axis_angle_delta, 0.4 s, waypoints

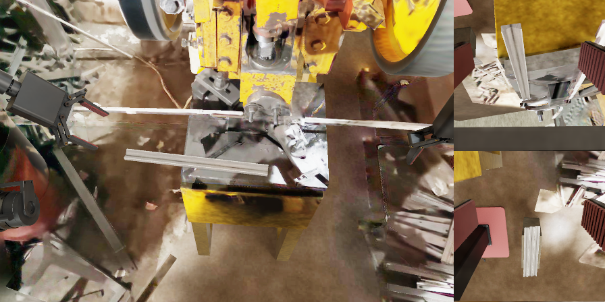R 436 -435 163, -3 0 -100, -2 -100 0, 86. L 513 338 86, 3 -66 -75, 99 -10 13, 86. Camera -16 -18 935, 50 4 -86, 7 -100 0

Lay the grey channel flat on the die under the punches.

right position: 0.4 5.7 -3.8; rotation: 0.43 -0.10 0.90 22.3
left position: 0.3 -0.9 -0.6; rotation: -0.58 0.57 0.58 3.5
